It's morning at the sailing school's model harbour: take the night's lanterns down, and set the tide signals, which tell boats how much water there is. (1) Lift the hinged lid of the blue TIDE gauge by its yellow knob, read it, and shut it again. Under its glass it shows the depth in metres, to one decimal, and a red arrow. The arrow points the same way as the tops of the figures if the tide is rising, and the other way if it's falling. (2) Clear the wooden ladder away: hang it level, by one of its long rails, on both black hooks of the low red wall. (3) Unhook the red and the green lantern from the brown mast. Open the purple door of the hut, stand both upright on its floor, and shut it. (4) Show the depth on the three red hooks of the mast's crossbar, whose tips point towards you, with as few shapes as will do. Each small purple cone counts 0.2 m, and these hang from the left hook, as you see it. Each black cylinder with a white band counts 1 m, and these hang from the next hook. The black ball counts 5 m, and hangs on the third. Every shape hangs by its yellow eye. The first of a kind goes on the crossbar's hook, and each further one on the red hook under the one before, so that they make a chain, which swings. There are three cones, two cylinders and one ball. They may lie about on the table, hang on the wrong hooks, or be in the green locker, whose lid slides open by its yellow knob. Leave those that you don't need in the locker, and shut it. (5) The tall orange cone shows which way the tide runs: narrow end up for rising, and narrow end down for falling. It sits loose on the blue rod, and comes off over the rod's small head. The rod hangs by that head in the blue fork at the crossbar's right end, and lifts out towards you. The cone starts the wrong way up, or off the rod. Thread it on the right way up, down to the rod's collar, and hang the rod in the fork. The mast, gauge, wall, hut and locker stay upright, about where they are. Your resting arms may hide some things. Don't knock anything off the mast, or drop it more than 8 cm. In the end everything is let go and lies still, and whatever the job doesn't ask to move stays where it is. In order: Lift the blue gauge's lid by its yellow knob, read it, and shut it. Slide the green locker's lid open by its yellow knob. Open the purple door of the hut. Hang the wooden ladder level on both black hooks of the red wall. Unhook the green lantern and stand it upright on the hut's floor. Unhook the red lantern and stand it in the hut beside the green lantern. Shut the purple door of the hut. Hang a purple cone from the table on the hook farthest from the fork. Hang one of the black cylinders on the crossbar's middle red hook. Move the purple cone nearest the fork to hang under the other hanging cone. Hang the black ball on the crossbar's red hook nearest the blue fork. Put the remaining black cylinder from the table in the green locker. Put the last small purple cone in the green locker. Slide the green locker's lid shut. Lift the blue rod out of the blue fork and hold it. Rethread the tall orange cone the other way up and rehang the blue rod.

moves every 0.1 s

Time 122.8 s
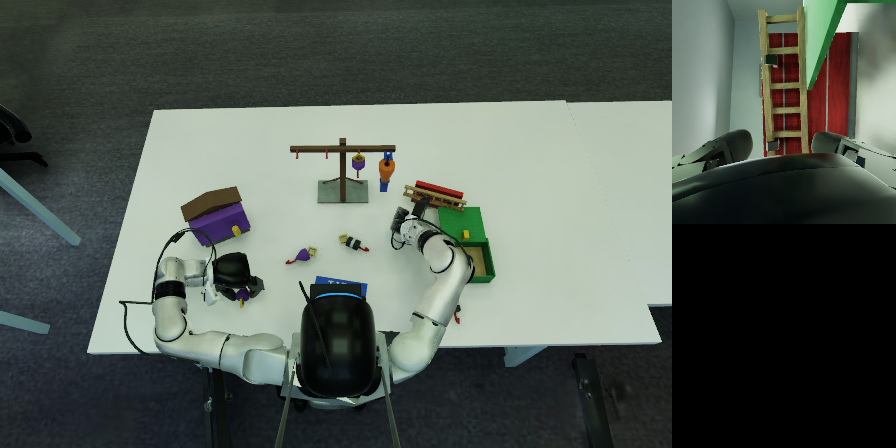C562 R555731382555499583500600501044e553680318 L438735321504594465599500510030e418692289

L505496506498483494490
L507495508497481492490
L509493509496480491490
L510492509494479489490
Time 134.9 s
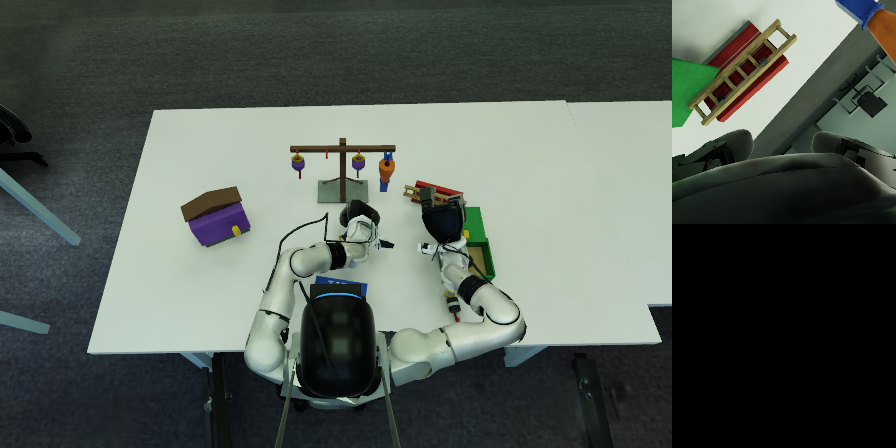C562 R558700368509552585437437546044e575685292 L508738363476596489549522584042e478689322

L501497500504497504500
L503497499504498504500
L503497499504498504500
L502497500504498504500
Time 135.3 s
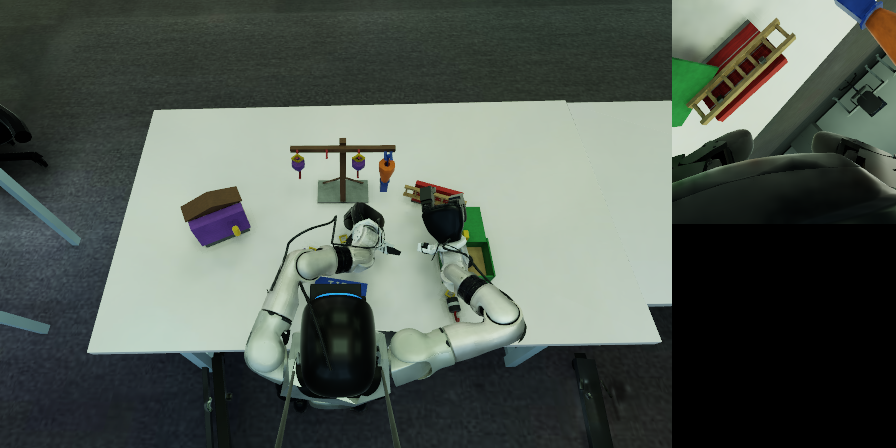C562 R558700368509552585437437545044e575685292 L511737361472596491548522585042e481689321

L502497500504498504500
L501497501504498503500
L500497503504498502500
L497497505503498501500
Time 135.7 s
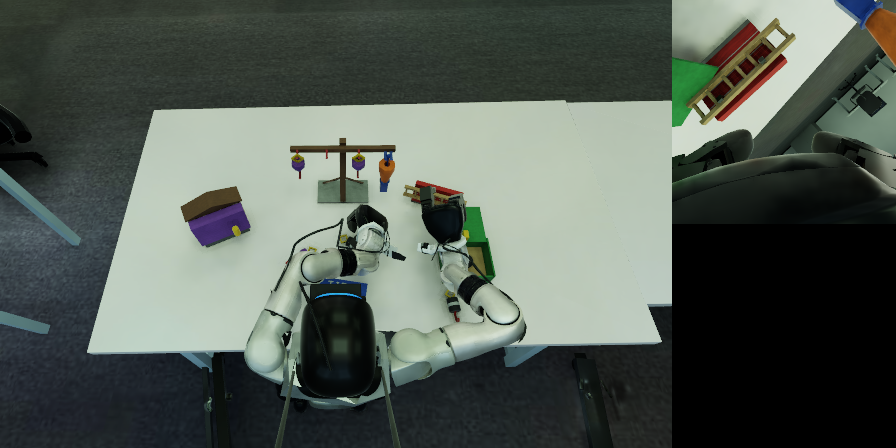C562 R558700368509552585437437545044e575685292 L512737360469595492547522585042e483689320

L497498505503498500500
L497498505502498500500
L497498505503498500500
L498499504
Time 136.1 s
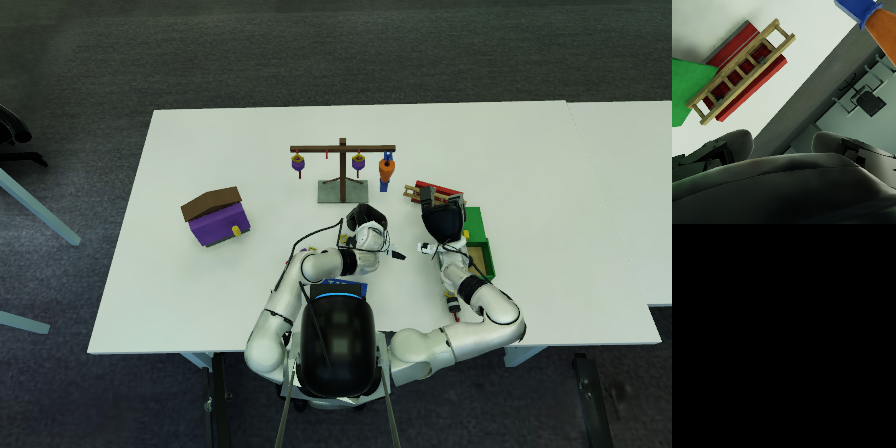C562 R558700368509552585437437545044e575685292 L511737361469595493546521586042e483689320

L498500502
hold
hold
hold
L497509499
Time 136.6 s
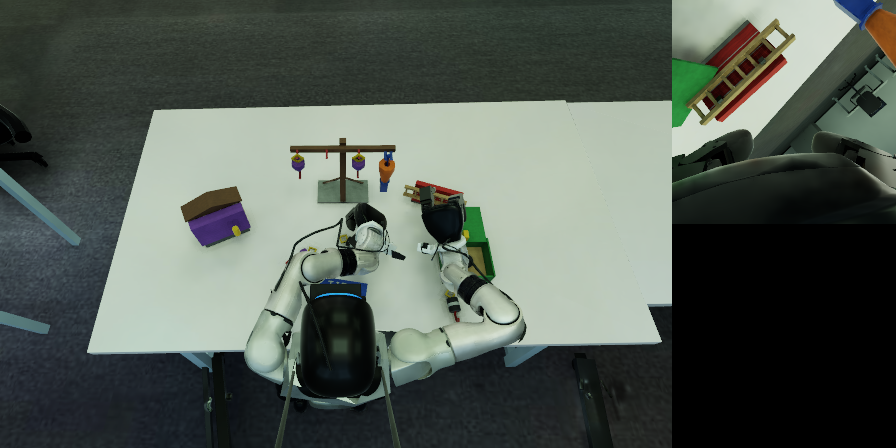C562 R558700368509552585437437545044e575685292 L511737361469595494546520587042e483689320

L493519498
L493521498
L494517499
L496511500
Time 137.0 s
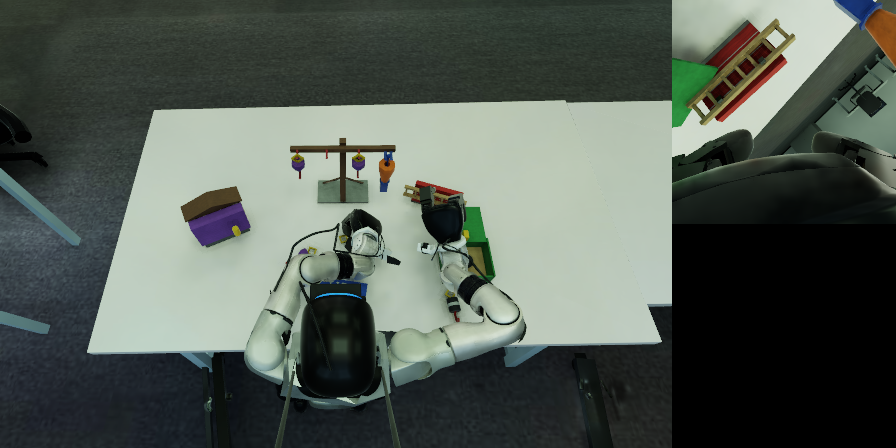C562 R558700368509552585437437545044e575685292 L508744360470595494545520587042e482694320

L498509500
L499504500500501501475
L500501500500501501475
L501500499500501500482
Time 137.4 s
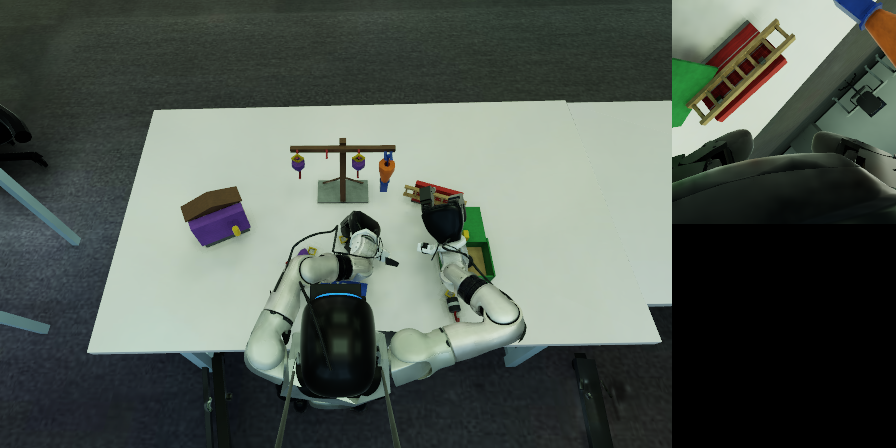C562 R558700368509552585437437545044e575685292 L508745361469595494545520587027e481695320

L501500499500501500492
L501500499500501500492
L501500499500500500492
L501493499
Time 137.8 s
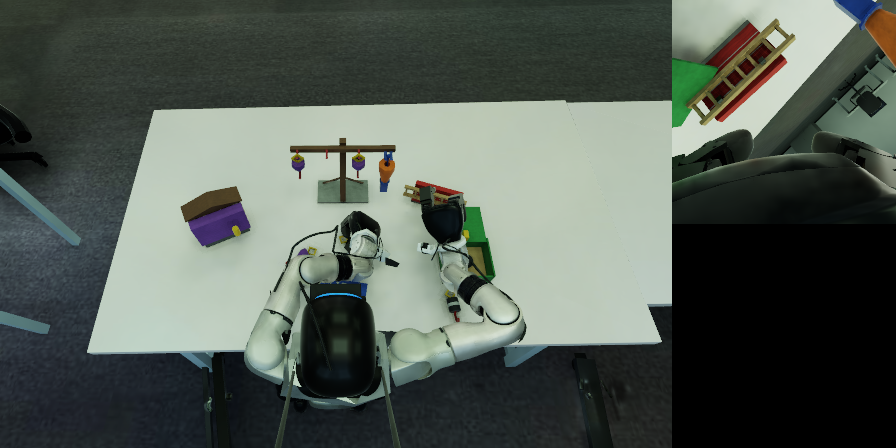C562 R558700368509552585437437545044e575685292 L508745361469595495546520587027e481694321

L502487499
L501477499
L501473499
L500482498
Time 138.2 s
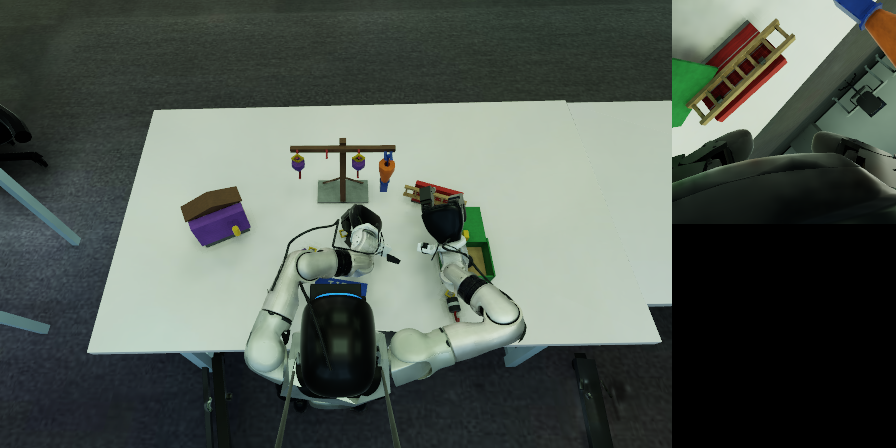C562 R558700368509552585437437545044e575685292 L508737361468595496546519587027e481689321

L501494496
L500500497
hold
hold
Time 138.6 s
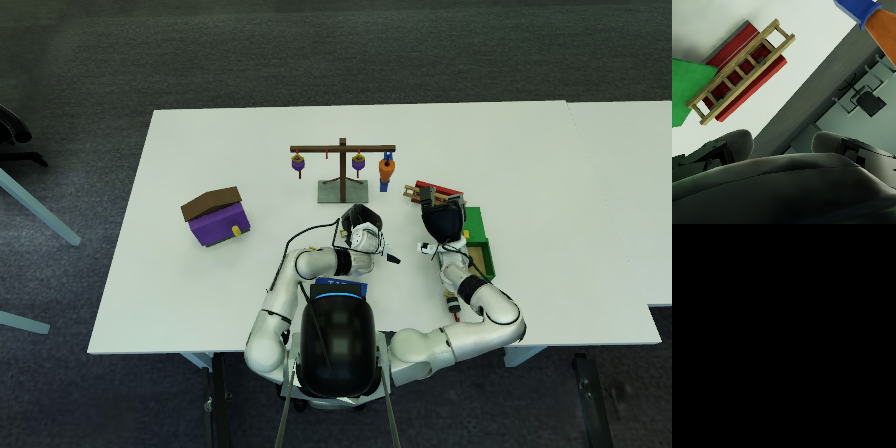C562 R558700368509552585437437545044e575685292 L508737360468595495546520586027e480688321

hold
hold
hold
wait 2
L498493503502502502490
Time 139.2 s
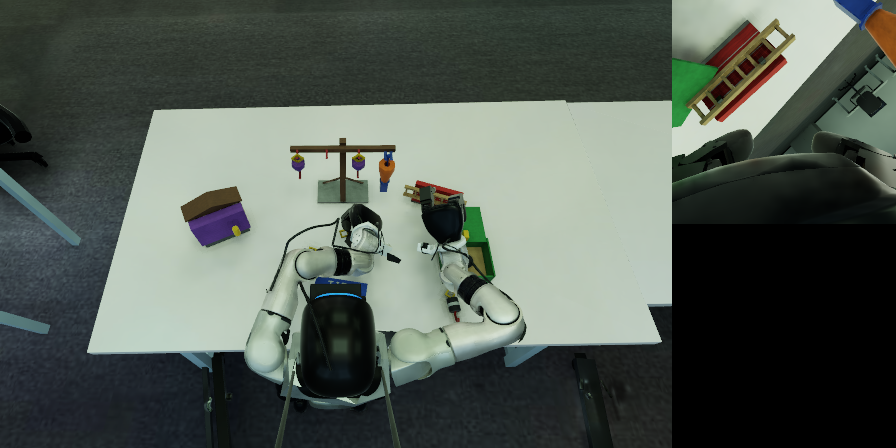C562 R558700368509552585437437545044e575685292 L508736360469595495546520587027e480687321

L495486507504504504490
L492477511508508508490
L491471513511510510490
L491468513513512512490
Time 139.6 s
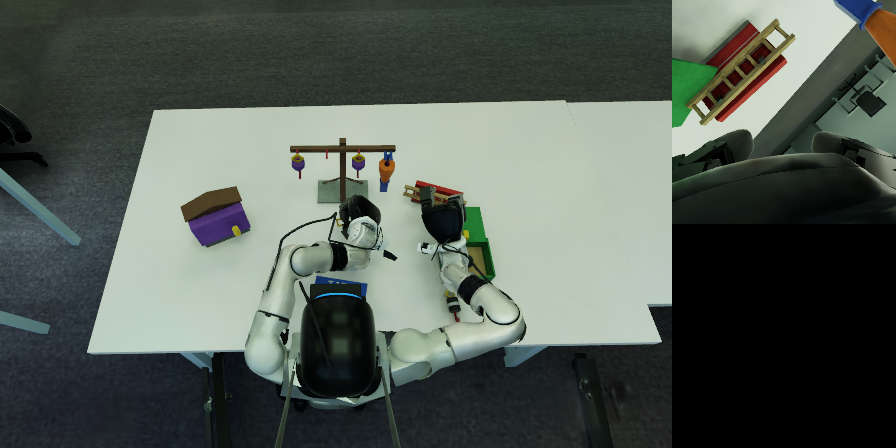C562 R558700368509552585437437545044e575685292 L505727364461592507551515585027e478681321

L491468512513513512490
L491470512514514512490
L493470511515514512490
L494473510515514512490
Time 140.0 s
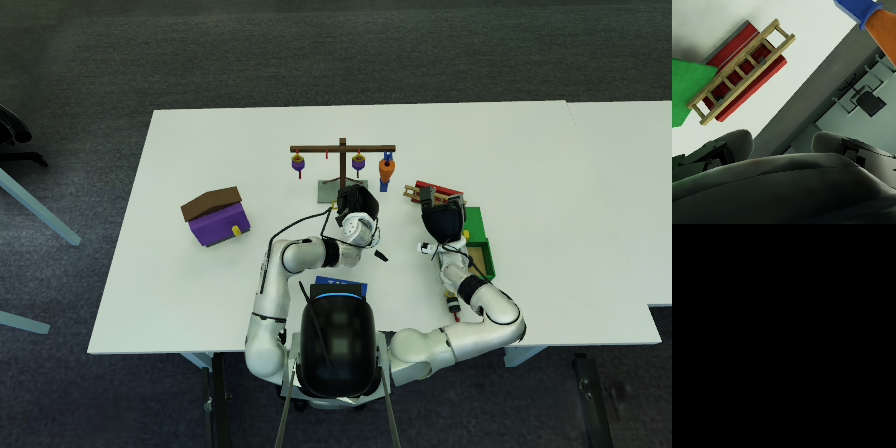C562 R558700368509552585437437545044e575685292 L502715369452583529561508578027e474674320

L494474509515514512490
L493476508515514511490
L494477507515515510490
L495479506515515510490
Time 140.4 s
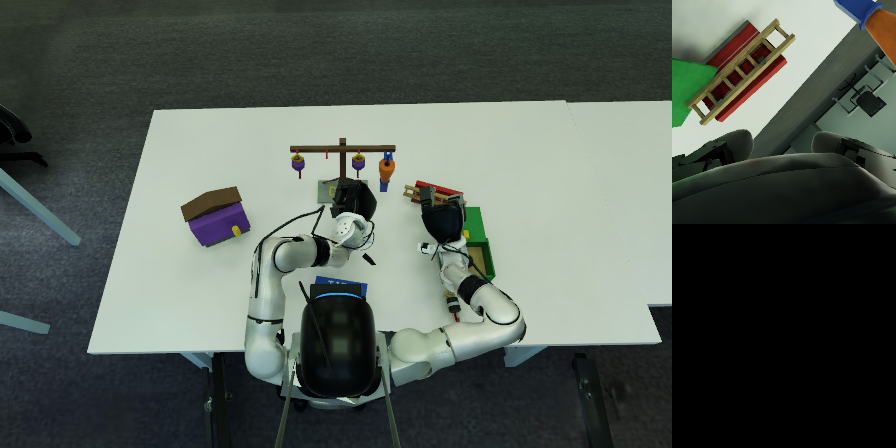C562 R558700368509552585437437545044e575685292 L499706372449570551573504568027e471668319

L494479507515515510490
L495482506516515509490
L494484506516515509490
L495486505516514508490
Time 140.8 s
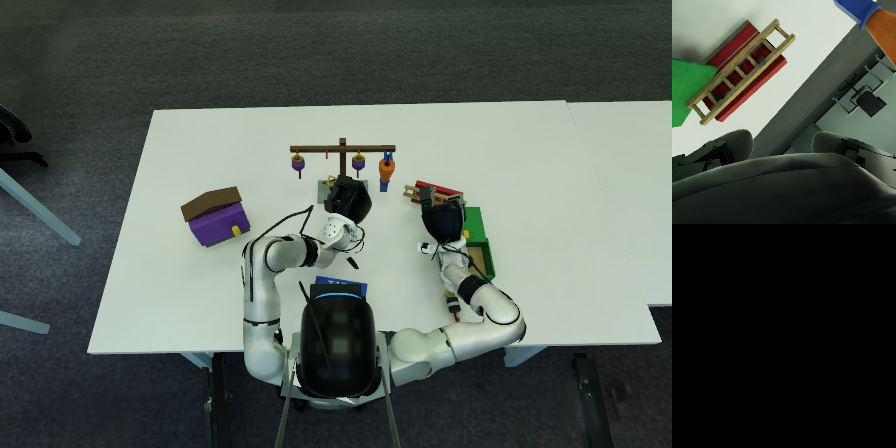C562 R558700368509552585437437545044e575685292 L497700374453553570584500555027e467666318

L494487506516514508490
L494489506516514508490
L494490507517514508490
L493493508517513508490
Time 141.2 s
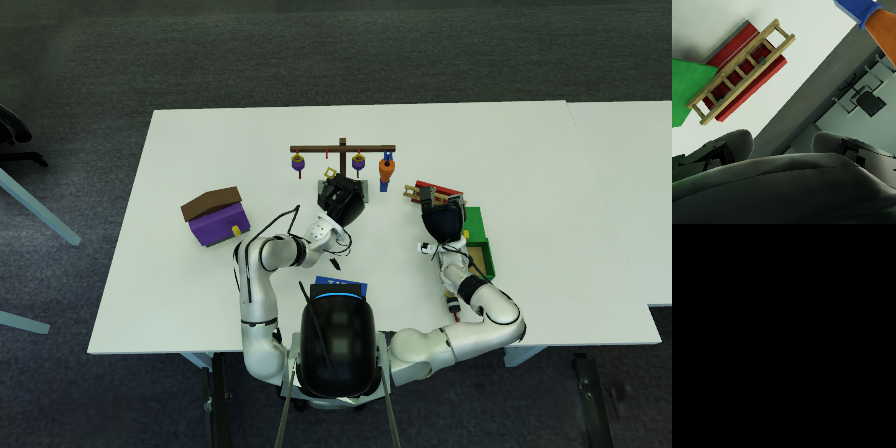C562 R558700368509552585437437545044e575685292 L495696376462534586592499540027e463666318

L493494508517513508490
L493493510518511508490
L494494509517510507490
L495495508513507505490e487515506
